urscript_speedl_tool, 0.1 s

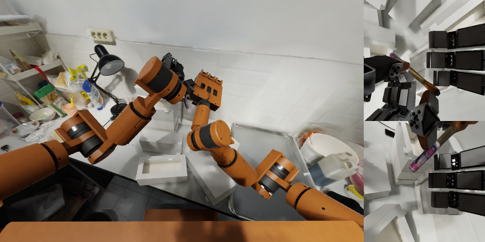R 23 349 519, -53 82 19, -77 -38 -51, 20, tips -134 -58 126, -125 -85 118, -95 -107 118, -75 -134 107. L -13 301 567, 77 63 9, -62 72 31, 12, tips -135 67 122, -119 92 118, -83 105 113, -60 128 102. Base. Head 0 45. Camera 708, 0 70 72, 100 0 0

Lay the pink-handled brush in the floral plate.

speedl(in_tool([0.000, 0.000, 0.000, 0.00, 0.00, 0.00]), a=5) # right
rq_move(198) # right
set_thumb([0.000, 0.000, 0.000]) # right
set_index([0.022, 0.014, 0.013]) # right
set_middle([0.000, 0.000, 0.000]) # right
set_ring([0.000, 0.000, 0.000]) # right
speedl(in_tool([0.000, 0.000, 0.000, 0.00, 0.00, 0.00]), a=5) # left
rq_move(233) # left
set_thumb([0.000, 0.000, 0.000]) # left
set_index([0.000, 0.000, 0.000]) # left
set_middle([0.000, 0.000, 0.000]) # left
set_ring([0.000, 0.000, 0.000]) # left
set_base([0.000, 0.000, 0.00])
set_head([0.00, 0.00])
